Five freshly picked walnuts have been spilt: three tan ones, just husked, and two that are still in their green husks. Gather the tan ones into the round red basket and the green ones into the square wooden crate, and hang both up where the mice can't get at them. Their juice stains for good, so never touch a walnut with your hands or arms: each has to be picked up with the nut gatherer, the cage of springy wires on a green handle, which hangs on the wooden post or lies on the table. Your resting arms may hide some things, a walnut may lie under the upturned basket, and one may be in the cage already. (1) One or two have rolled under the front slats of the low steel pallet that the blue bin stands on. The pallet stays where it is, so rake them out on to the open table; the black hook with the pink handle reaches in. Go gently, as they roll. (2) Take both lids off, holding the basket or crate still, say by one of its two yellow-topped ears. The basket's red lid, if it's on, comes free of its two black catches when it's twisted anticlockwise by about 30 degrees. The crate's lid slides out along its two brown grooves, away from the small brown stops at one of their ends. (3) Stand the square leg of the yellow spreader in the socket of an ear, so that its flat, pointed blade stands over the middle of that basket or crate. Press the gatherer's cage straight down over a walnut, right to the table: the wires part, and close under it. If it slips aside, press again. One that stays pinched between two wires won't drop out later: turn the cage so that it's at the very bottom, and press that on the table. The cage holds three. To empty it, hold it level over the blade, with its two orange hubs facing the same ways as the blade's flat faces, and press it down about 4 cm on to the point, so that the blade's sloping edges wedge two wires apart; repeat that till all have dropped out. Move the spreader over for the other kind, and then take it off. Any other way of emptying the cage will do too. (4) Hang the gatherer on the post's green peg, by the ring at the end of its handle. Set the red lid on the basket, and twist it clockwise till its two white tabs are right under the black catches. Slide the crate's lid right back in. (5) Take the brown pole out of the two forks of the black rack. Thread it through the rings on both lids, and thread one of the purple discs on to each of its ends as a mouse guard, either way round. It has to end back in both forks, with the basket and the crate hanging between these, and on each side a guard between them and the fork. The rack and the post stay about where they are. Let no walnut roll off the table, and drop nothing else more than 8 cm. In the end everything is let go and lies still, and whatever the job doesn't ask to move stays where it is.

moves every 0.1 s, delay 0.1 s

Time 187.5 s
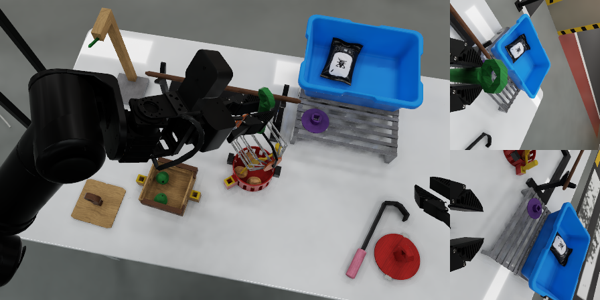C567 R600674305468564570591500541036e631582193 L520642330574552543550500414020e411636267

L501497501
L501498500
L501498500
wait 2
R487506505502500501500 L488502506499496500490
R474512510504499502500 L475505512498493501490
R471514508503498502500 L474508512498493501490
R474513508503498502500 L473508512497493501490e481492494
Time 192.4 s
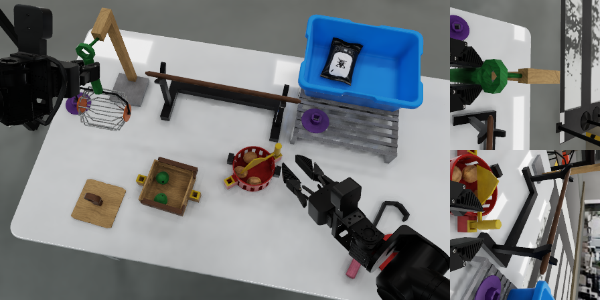C567 R539701328453533582586500550036e611632221 L429664370514569571598500480020e389626254

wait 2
R495504509 L500505506
R491508517 L501508512501501500490
R490509521 L503509515502501499490
R493509522501502499500 L504509515502500499490
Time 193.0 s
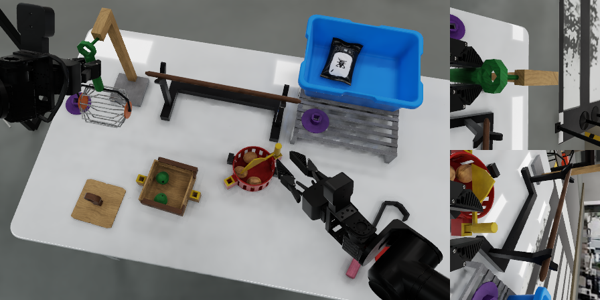C567 R535703333452533581586500551036e607635224 L429666374515568572598500479020e390627254

R495507518 L504508515507500498490
R497505514 L505507516511500497490
R501503508500500499471 L504511511511500498490
R501501503500500500471 L505510509510500497490
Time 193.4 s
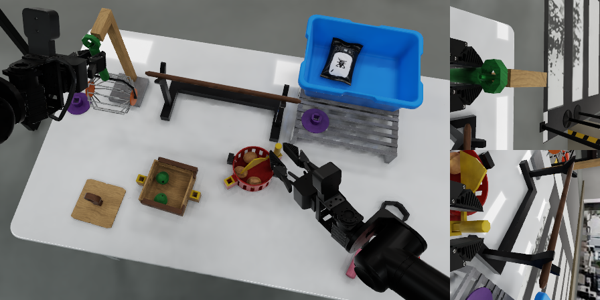C567 R533705339453533582586499550029e603637228 L430667381517556581598500480020e392629253

R502494501500501500479 L503509505507500498490
R501486501500501500492 L501508502505500499490
R502480501500500500492 L500504500503500499527
R503479502500500500492 L500504498500500499527
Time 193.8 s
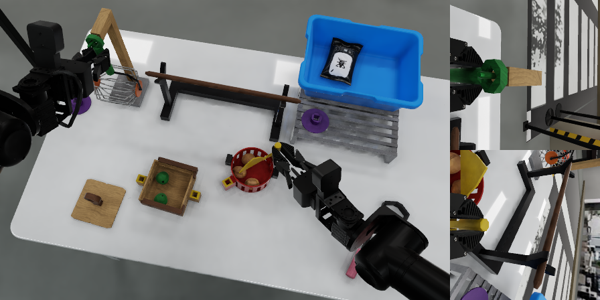C567 R532701339453533582586499550016e605635228 L431669383518549585598500480023e392632249

R503474502 L498497489499500500522
R502470501 L496490480500500500510
R501479502e507495495 L495485476
R501492501e501501496 L496486477
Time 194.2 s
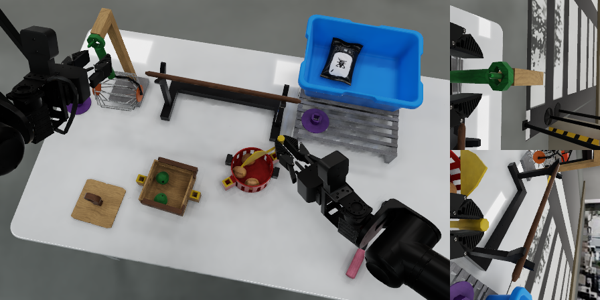C567 R533691339453533582586498550016e609631227 L430666377518549586598499480046e389631245

L497490484
L497492488
L498492489
L498491490
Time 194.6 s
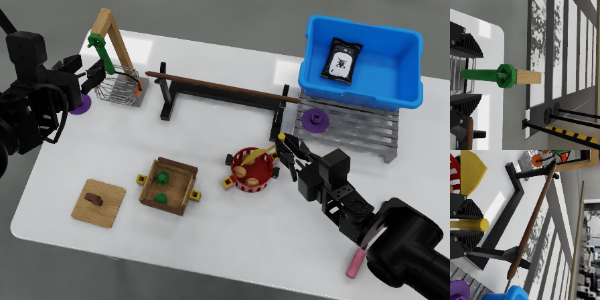C567 R533691339453533582587499550016e610632226 L428661371518548586598499480046e386629240

L499493491
L498495493
L499496494
L499496494
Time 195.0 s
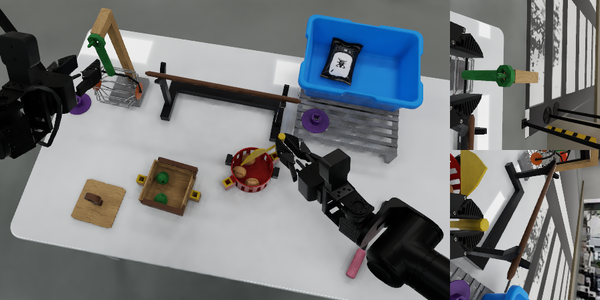C567 R533691339453533582587499550016e610632226 L428658369518548586598499480046e384627237

L499496494
L499497494
L499499496
L500500498
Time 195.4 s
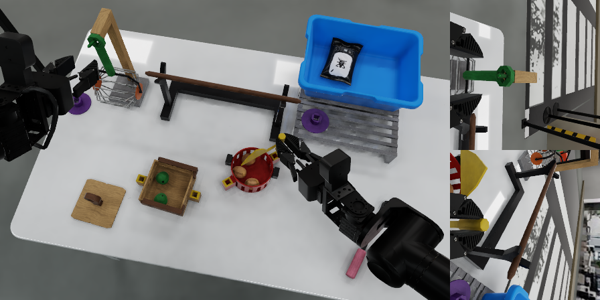C567 R533692339453533582587499550016e610631226 L428657367518548586598499480046e384627236

hold
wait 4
R511503495497498495490
R522507490493496490490
R530506488492495487490
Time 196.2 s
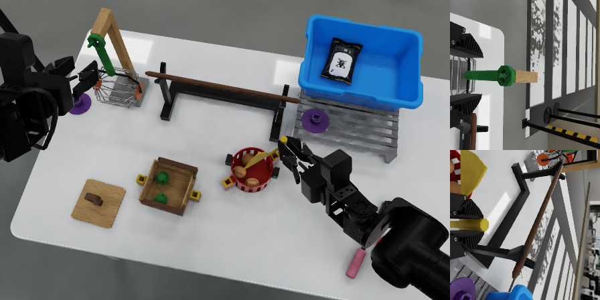C567 R538694337454541579585495552016e613628225 L428657367518549585598500480046e384627236

R529505486492493487490
R519502491495495492490
R519503492494496491490
R524507486491494488490
